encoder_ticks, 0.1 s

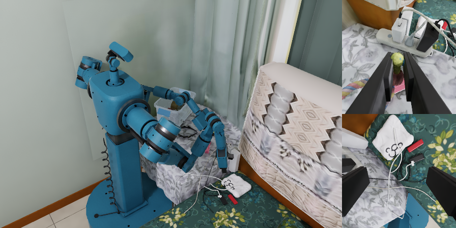R joints 134 -108 92 115 -29 -142 -153, 385 -418 169, 25 -1 -97, -66 -73 -16, 72. L joints 26 105 -14 -54 -61 46 5, 560 -146 134, 25 -66 -71, -94 -35 -1, 11. Camera -543 -1209 1314, 48 67 -56, 81 -59 0
3570,816,3095,3358,1722,435,306,72,2344,3244,1890,1432,1356,2569,2104,11

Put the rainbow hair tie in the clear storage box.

3570,816,3095,3358,1722,435,306,72,2309,3202,1855,1428,1237,2609,2248,0
